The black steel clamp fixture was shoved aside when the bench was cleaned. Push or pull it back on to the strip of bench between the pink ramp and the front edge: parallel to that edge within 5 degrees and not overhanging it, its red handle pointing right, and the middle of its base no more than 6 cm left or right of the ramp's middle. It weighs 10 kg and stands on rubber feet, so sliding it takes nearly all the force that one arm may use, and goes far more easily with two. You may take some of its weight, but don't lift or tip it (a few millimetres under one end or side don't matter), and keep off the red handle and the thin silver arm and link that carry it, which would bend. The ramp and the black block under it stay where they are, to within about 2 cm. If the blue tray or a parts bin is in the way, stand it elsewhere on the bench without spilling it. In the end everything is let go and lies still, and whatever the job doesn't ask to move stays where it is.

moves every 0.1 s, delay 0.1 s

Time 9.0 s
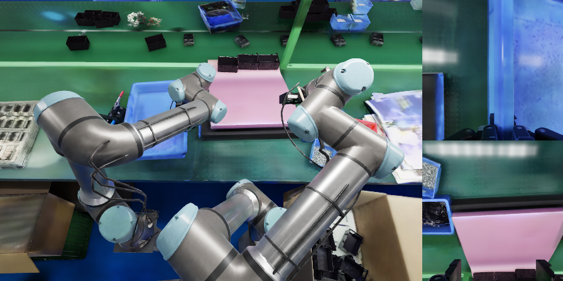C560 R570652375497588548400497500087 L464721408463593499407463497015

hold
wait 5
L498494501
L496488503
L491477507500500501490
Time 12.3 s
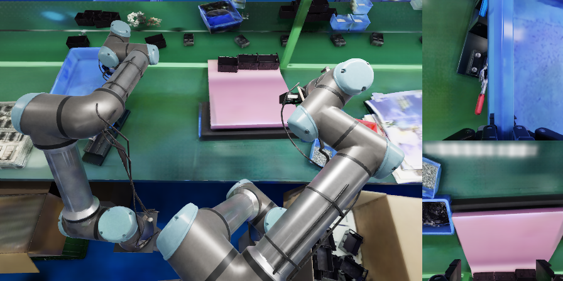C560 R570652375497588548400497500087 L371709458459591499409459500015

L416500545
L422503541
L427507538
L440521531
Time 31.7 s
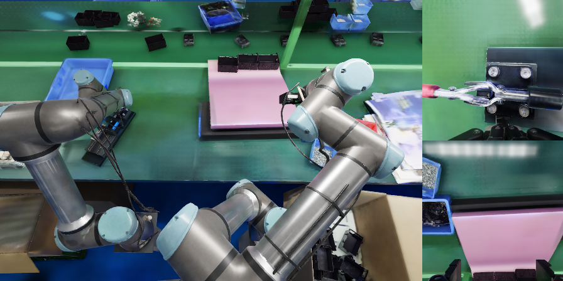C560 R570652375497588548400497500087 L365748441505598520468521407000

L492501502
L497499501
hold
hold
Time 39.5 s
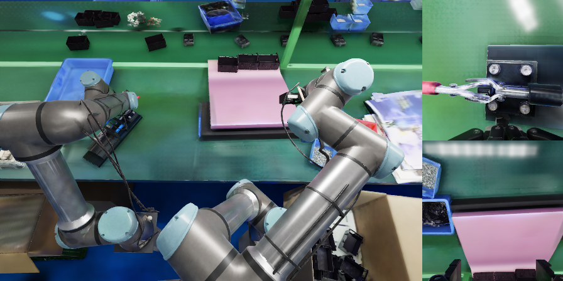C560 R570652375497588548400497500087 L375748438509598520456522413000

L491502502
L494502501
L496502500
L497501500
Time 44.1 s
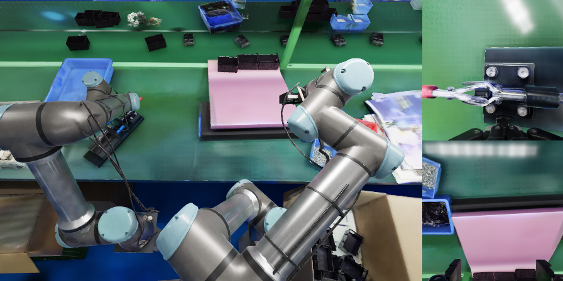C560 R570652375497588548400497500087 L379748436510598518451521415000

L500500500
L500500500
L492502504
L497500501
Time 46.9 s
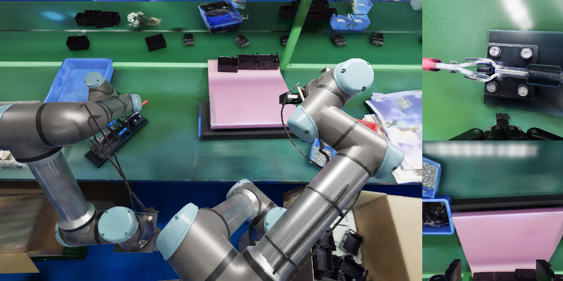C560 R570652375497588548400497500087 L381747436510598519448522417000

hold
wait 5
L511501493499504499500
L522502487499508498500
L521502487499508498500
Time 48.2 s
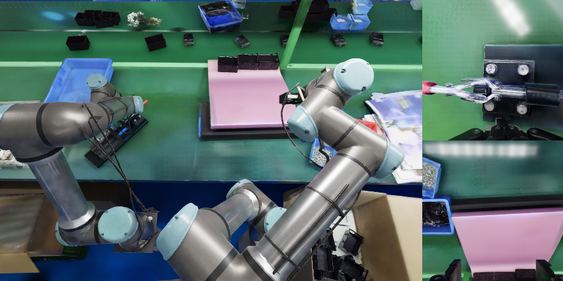C560 R570652375497588548400497500087 L385749433512598517444521420000

L502499499
hold
L541494478
L580490456
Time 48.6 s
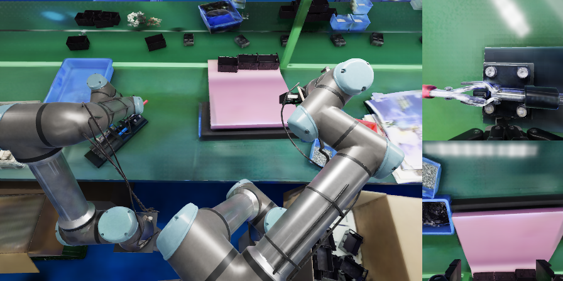C560 R570652375497588548400497500087 L386748433512598518443522420000

L500500500
L500500500
L508499495
L509499496
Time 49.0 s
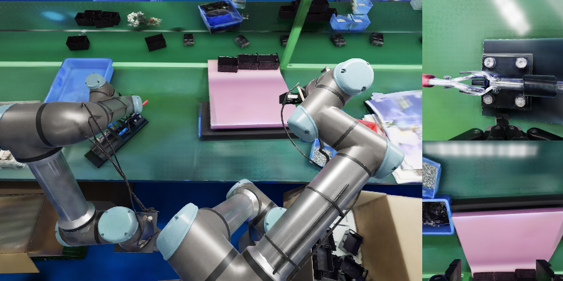C560 R570652375497588548400497500087 L384748434513598518443522421000

L505499498
L502499499
hold
hold
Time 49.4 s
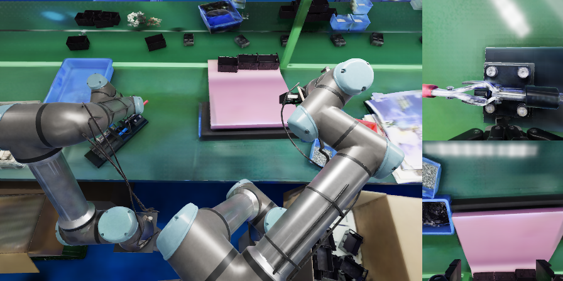C560 R570652375497588548400497500087 L386748433513598518443522421000

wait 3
L501501500500501500500
L503502500500502501500
L503502500
L502502500
L502501500
L502501500
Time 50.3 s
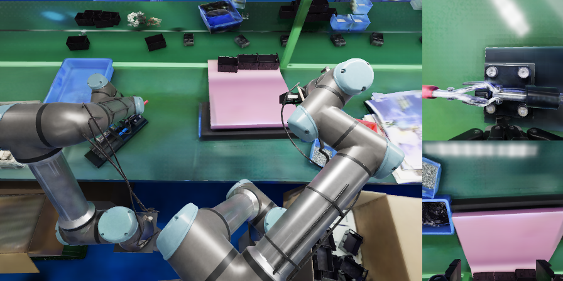C560 R570652375497588548400497500087 L386748433512598518442522421000

L502501500
L502501500
L502501500
L502501500
L502501500
L502501500
L502501500
L502501500
L502501500
L541496477
L581491454
L580491455
L500500500500500500500
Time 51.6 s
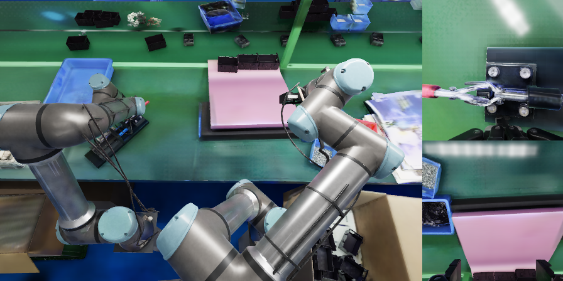C560 R570652375497588548400497500087 L387747433511598518442521421000

L500500500
L484502508
L479503511
L482503509
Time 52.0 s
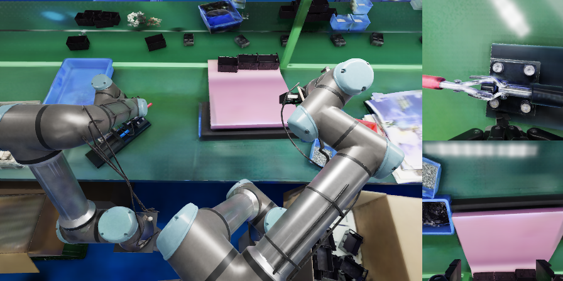C560 R570652375497588548400497500087 L390747432511598518442521421000

L488503506
L493502503
L496502502
L498501501
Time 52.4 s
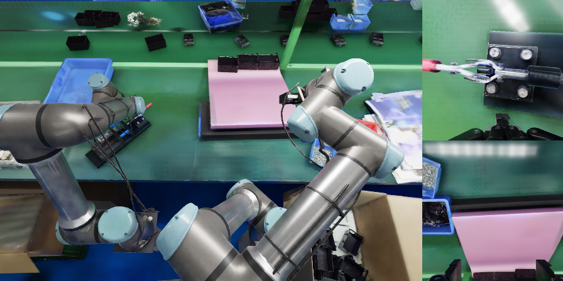C560 R570652375497588548400497500087 L387747433511598518442522421000

L498501501
hold
hold
L511501493499504499500
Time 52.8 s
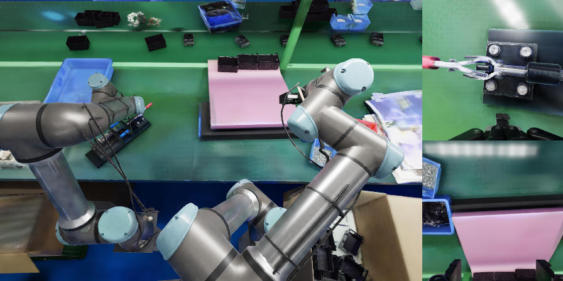C560 R570652375497588548400497500087 L386748433511598518442521421000

L522502486499509498500
L521502486499508499500
L518501488499507499500
L511500492500504499500
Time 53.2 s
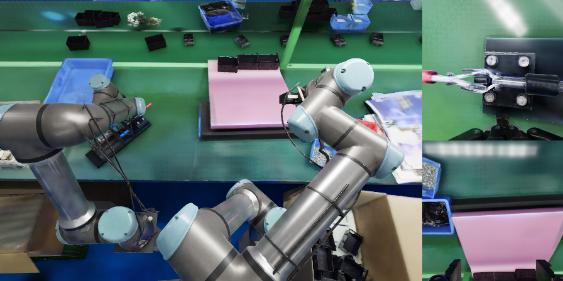C560 R570652375497588548400497500087 L389748431513598517439521424000

L507499496
L504499498
L503499499
L502499500
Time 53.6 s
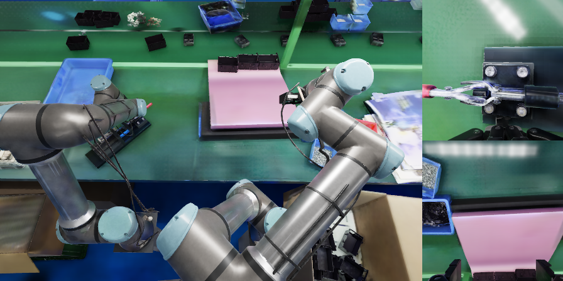C560 R570652375497588548400497500087 L391748430514598516437522425000

hold
hold
L539495474
L576490449
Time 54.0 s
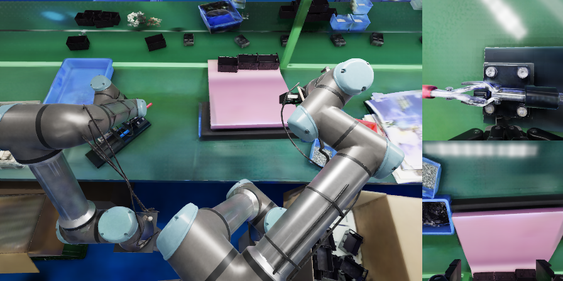C560 R570652375497588548400497500087 L391748430514598517437522426000

L500500500500500500500
L500500500
L496501500
L515500490
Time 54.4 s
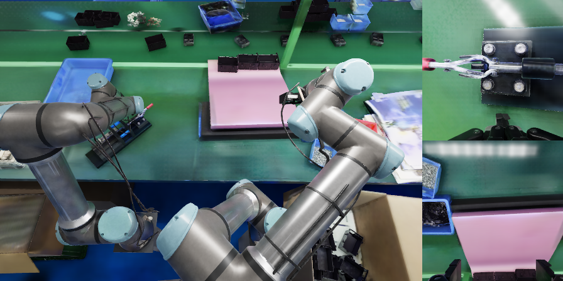C560 R570652375497588548400497500087 L387748433514598517437522426000

L514499492
L507500496
L503500498
hold
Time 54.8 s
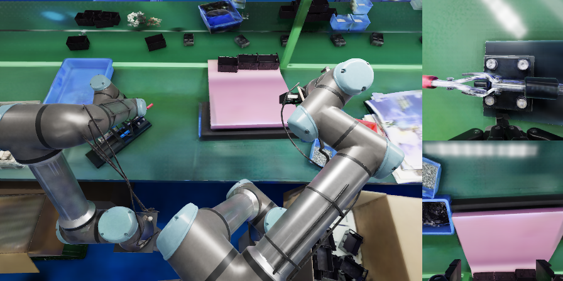C560 R570652375497588548400497500087 L391748431514598517437522426000

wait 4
L503500498500501500500
L507501496499502500500
L507501496
L507501496
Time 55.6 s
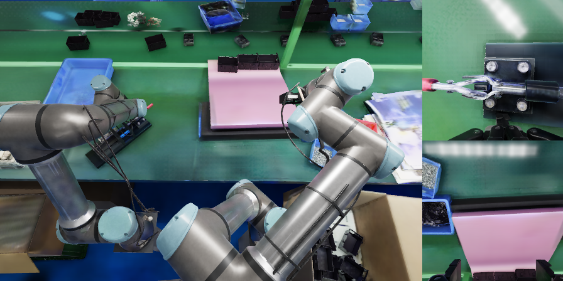C560 R570652375497588548400497500087 L392748430514598517437522426000

L504500497
L503500498
L502500499
hold
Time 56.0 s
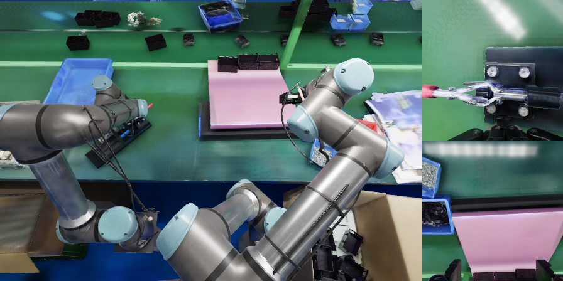C560 R570652375497588548400497500087 L393748430514598516436521426000

L538495473
L575490447
L575491447
L500500500500500500500
hold
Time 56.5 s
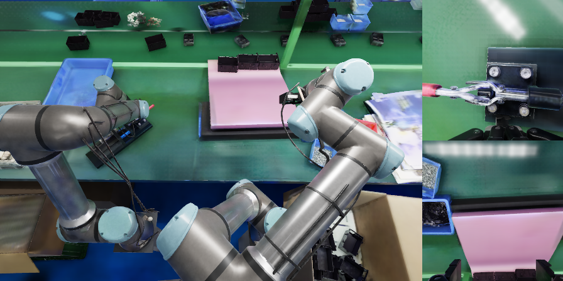C560 R570652375497588548400497500087 L395747428513598517436521427000

L495501503
L492501505
L496501503
L497501503
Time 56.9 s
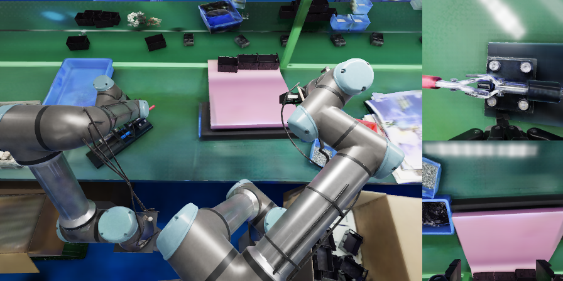C560 R570652375497588548400497500087 L394747429513598517435521427000

L498501502
L498501501
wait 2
L503502497500502499500
L508504494499505499500
L508504494499505499500
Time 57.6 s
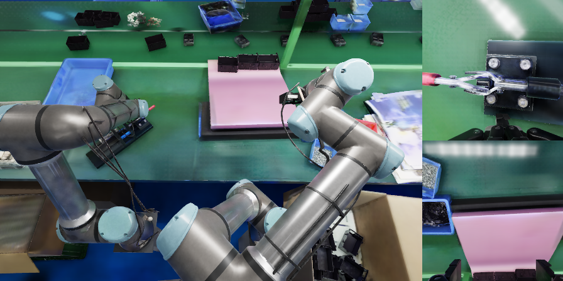C560 R570652375497588548400497500087 L393747429513598517435521427000

L507503494499504499500
L505502496
L503501497
L502501498
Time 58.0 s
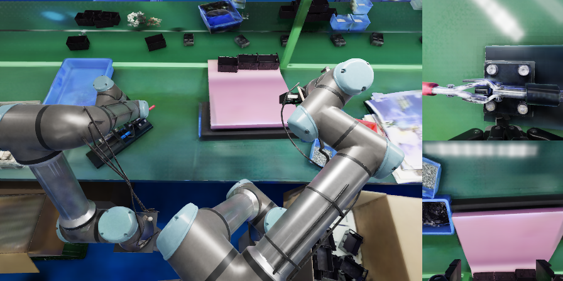C560 R570652375497588548400497500087 L395748428515598516433521429000

L502500499
hold
L537495472
L572490444
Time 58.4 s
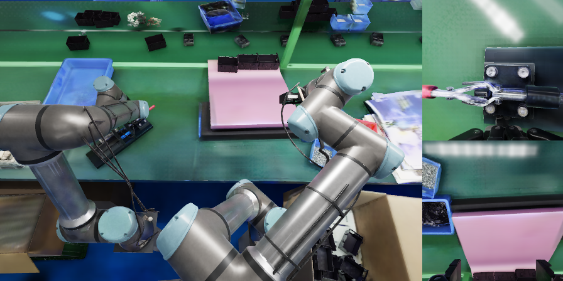C560 R570652375497588548400497500087 L395748428515598515433521429000

L572490445
L561493452
L500500500
L500500500500500500500
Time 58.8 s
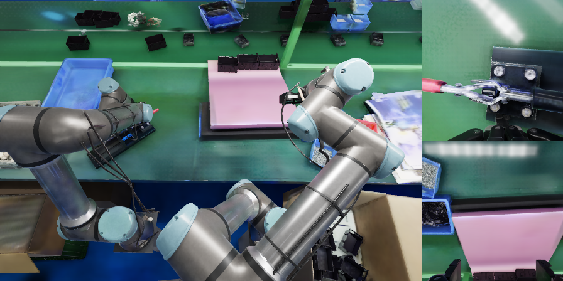C560 R570652375497588548400497500087 L402747424514598516433521429000

L488502509
L484503512
L480504515
L483503513
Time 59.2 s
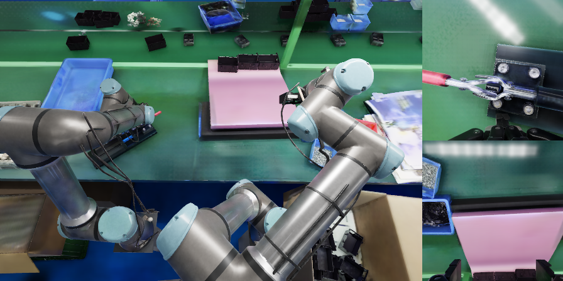C560 R570652375497588548400497500087 L403747423514598516432521429000

L489502508
L493501505
L496500503
L497500502
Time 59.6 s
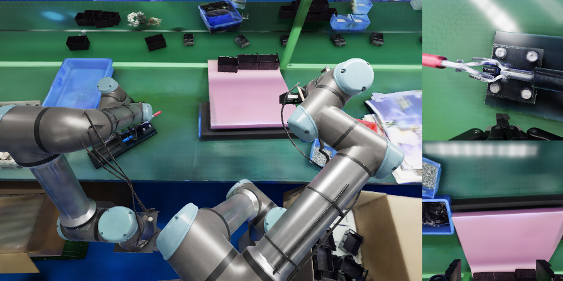C560 R570652375497588548400497500087 L400747425514598516432521429000

L498500502
hold
hold
L508502491500508499500
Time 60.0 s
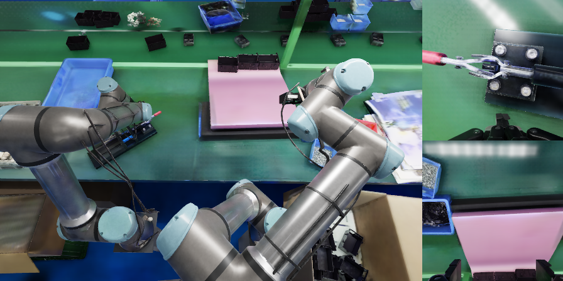C560 R570652375497588548400497500087 L400747426514598516433521429000

L517504481500516499500
L517504481500516499500
L515502485500513499500
L509500491500508500500
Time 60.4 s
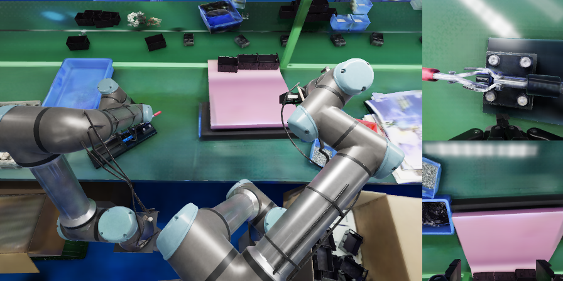C560 R570652375497588548400497500087 L402748423516598514427521435000

L506499495500504500500
L503499497
L502499498
hold
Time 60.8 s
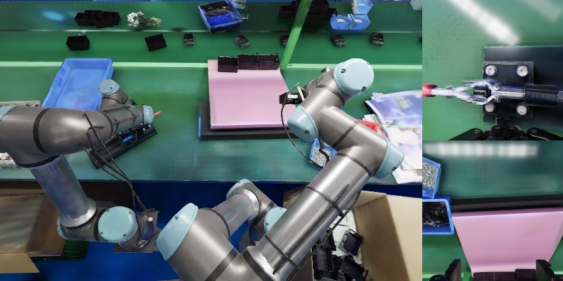C560 R570652375497588548400497500087 L404748421517598513424521439000

hold
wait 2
L532496467
L563491434
L562492435
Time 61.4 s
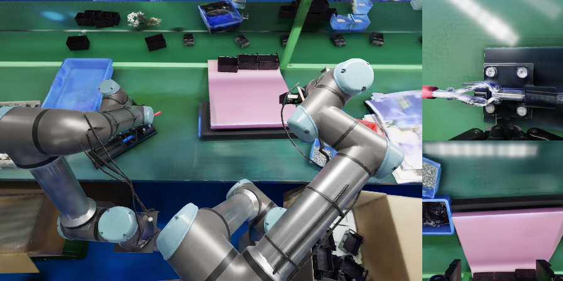C560 R570652375497588548400497500087 L404747421516598514423521440000

L500500500500500500500
L500500500
L485504515
L482505517
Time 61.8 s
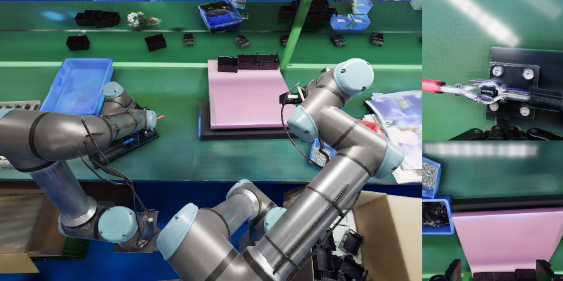C560 R570652375497588548400497500087 L409746417516598514423521440000

L479505520
L483504516
L489503510
L493502506
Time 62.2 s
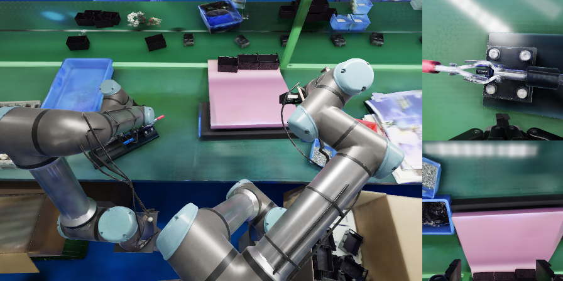C560 R570652375497588548400497500087 L405747421516598514423521440000

L496501504
L497501502
L498501502
L498501501
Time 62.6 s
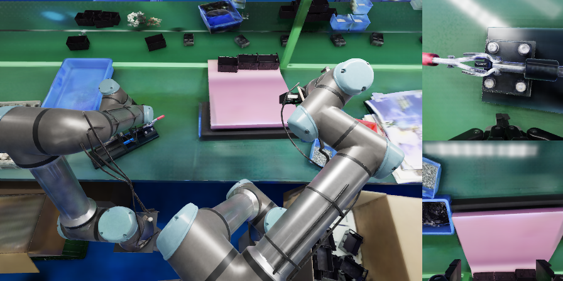C560 R570652375497588548400497500087 L404748422516598514423521440000

hold
L510501490499504499500
L521502479499509499500
L521502480499509499500
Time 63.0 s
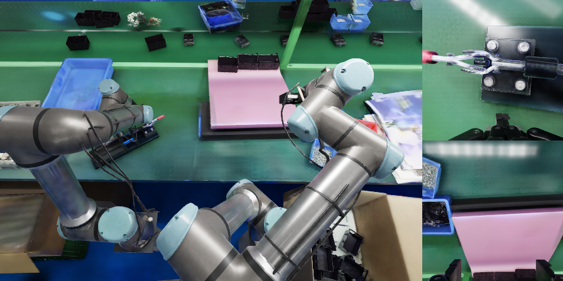C560 R570652375497588548400497500087 L404748421517598513423521440000

L517501483499507499500
L511500490500505500500
L506499495
L504499497
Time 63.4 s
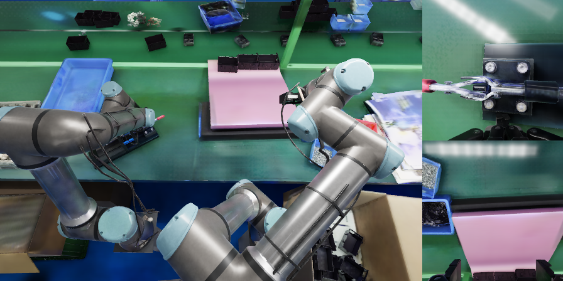C560 R570652375497588548400497500087 L408749417518598511419521445000

L502499498
L501499499
hold
hold
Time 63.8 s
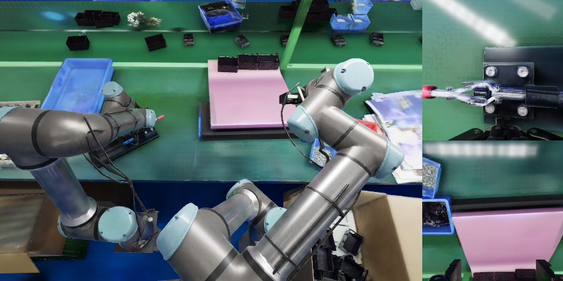C560 R570652375497588548400497500087 L408748417518598511419521446000

L528495465
L556490430
L500500500
hold
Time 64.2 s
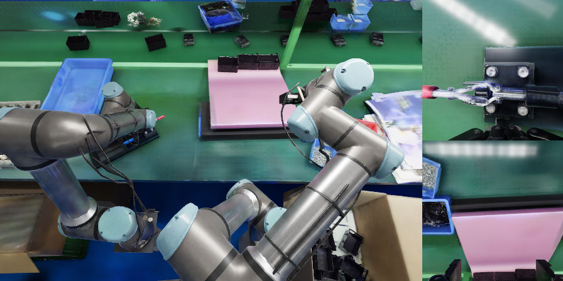C560 R570652375497588548400497500087 L408748417517598512418521446000

L506499493
L506499493
L504499496
L502500498
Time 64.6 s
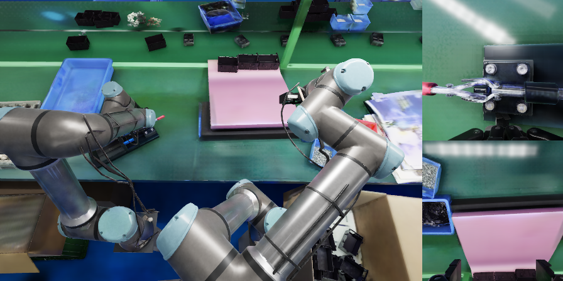C560 R570652375497588548400497500087 L408748417518598512418521446000

hold
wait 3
L501500499501500500500
L502500499
L502500499
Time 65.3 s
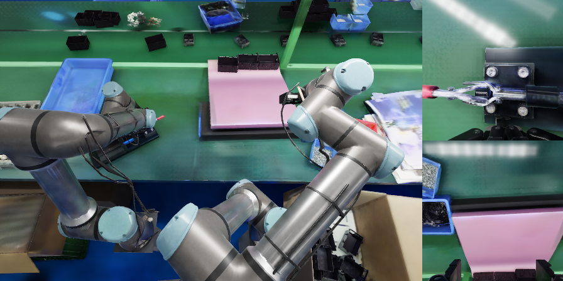C560 R570652375497588548400497500087 L409748417518598512419521446000

L502500499
L502500499
L502500499
L502500499
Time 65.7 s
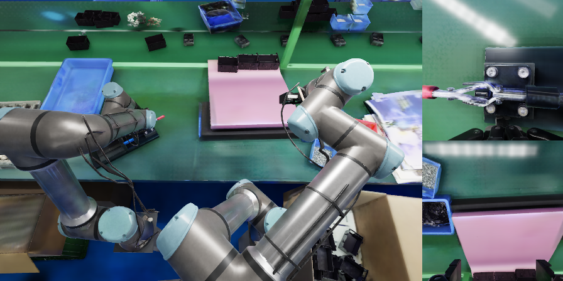C560 R570652375497588548400497500087 L409748417518598513419522446000

L502500499
L502500499
L502500499
L502501499
L502501499
L502501499
L502501499
L502501499
L529496463
L557491427
L556491428
L500500500
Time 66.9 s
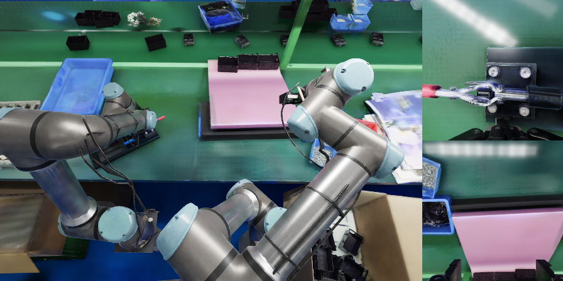C560 R570652375497588548400497500087 L409748416518598513419522446000

L500500500
L489504512
L484505517
L484503519
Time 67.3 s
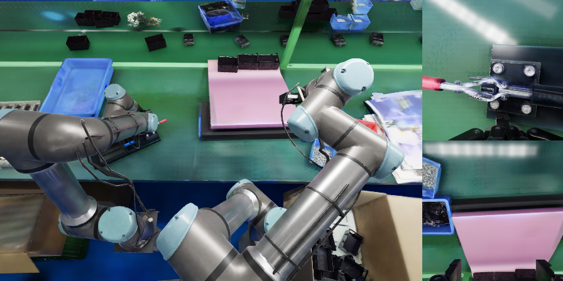C560 R570652375497588548400497500087 L412747414518598513419522446000

L489502513
L493502509
L496501505
L497501503
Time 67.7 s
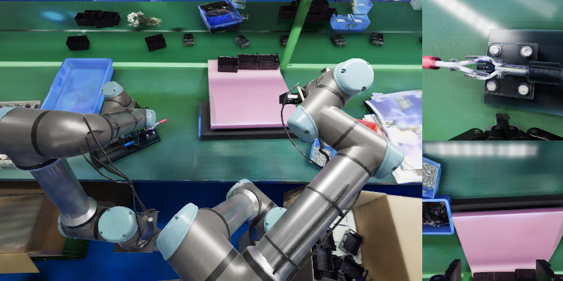C560 R570652375497588548400497500087 L409748418518598513419522446000

L498501501
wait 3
L508500489500504500500
L517499477500507500500
L517499477500507500500
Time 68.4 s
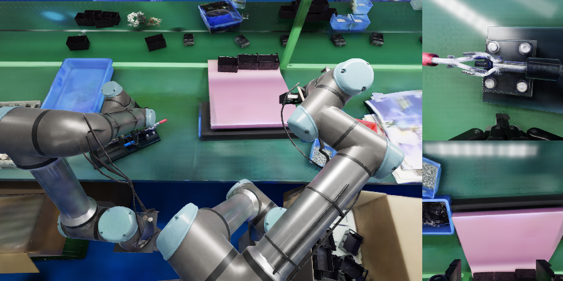C560 R570652375497588548400497500087 L408748417518598512418522447000

L514498481500506500500
L509499488500504500500
L505499493
L503499496
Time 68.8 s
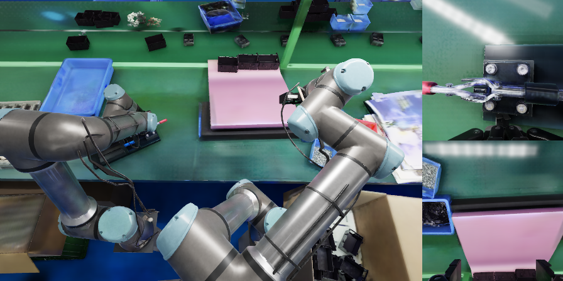C560 R570652375497588548400497500087 L412748413518598511416522451000

L502499498
L502499499
hold
hold
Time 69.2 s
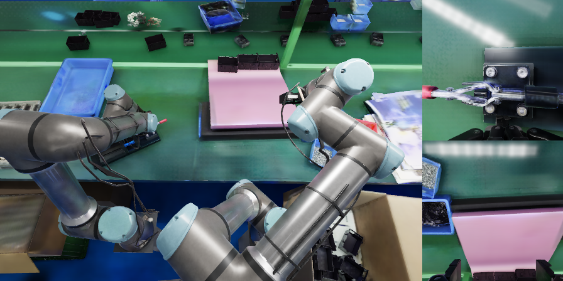C560 R570652375497588548400497500087 L412748412518598511415522452000

L526496462
L551491424
L500500500500500500500
L500500500
L489504512
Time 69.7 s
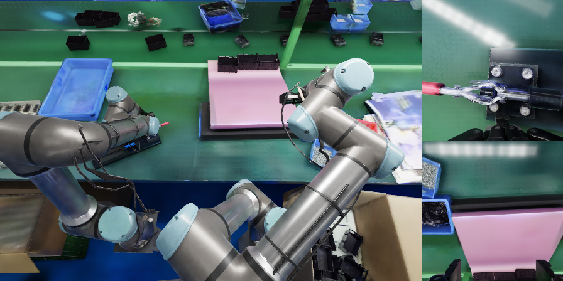C560 R570652375497588548400497500087 L415746409518598512415522452000

L486504516
L489503513
L492502509
L495502506
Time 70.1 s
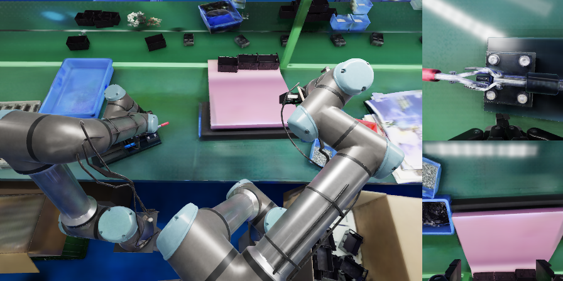C560 R570652375497588548400497500087 L413747412518598512415522452000

L497501503
L498501502
L498501501
hold
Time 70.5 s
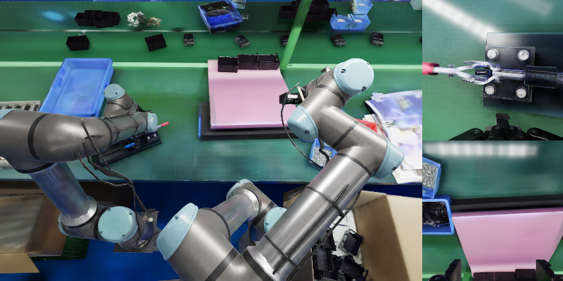C560 R570652375497588548400497500087 L412747413518598512415522452000

hold
L507501491499503500500
L514502482499505500500
L513502482499505500500
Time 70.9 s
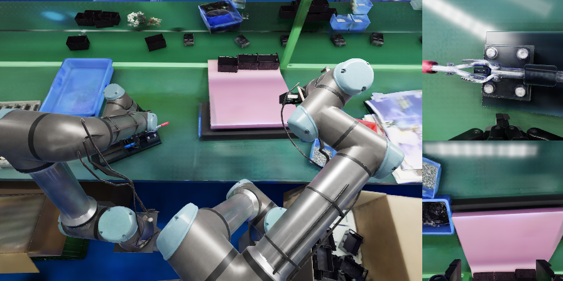C560 R570652375497588548400497500087 L412748413518598512415522452000

L511501485499504500500
L507500491
L504500495
L503500497
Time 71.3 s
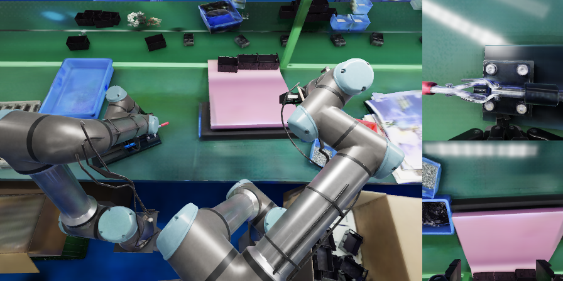C560 R570652375497588548400497500087 L415748409519598510413521455000

L502500498
L502499499
hold
L524494461
L547490422
